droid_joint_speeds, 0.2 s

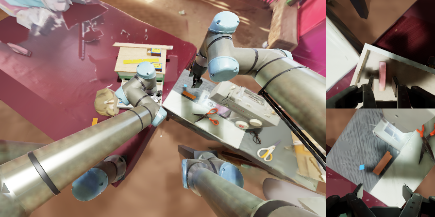R joints 86 -86 107 -112 -90 -95, 504 -199 188, 1 0 -100, -100 -3 -1, 79. L joints 45 -78 118 -131 -90 -60, 441 52 63, 0 0 -100, -27 96 0, 38. Camera 180 -2 680, 30 -3 -95, -3 -100 2

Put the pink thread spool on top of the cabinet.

[0.00, -0.01, -0.01, 0.01, 0.00, -0.01, 0.09, 0.00, 0.02, 0.01, -0.03, 0.00, 0.00, 0.57]
